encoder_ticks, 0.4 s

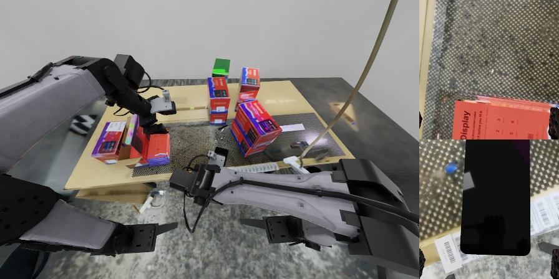R joints 70 110 75 -53 33 89, 205 -13 49, 51 -17 -84, -34 -94 -1, 94. L joints -12 103 99 -68 17 66, 382 179 183, 21 -35 -91, -97 -18 -16, 93. Camera 55 15 546, 54 -4 -84, -5 -100 2
2845,3300,2897,1442,2419,3059,94,1913,3224,3178,1273,2247,2803,93

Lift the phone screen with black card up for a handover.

2840,3302,2896,1436,2442,3057,94,1923,3209,3170,1280,2268,2823,94
